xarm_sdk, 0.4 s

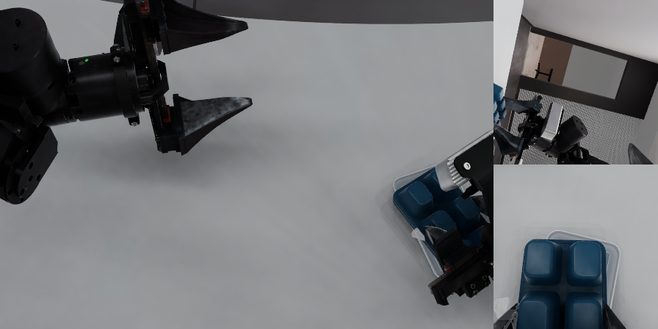R 313 -214 41, 50 39 -77, 62 -79 0, 54. L 401 8 155, 24 -97 0, 26 7 96, 87. Camera 72 -24 684, 41 3 -91, 7 -100 0
right.set_servo_cartesian([313.1, -214.4, 40.7, 179.9, -39.7, 38.1])
right.set_gripper_position(521)
left.set_servo_cartesian([400.8, 8.5, 155.1, 89.8, 15.4, 13.9])
left.set_gripper_position(838)

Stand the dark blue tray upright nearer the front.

right.set_servo_cartesian([333.8, -181.9, 92.1, 206.4, -37.3, 14.7])
right.set_gripper_position(401)
left.set_servo_cartesian([400.8, 8.5, 155.4, 89.7, 15.3, 14.0])
left.set_gripper_position(850)
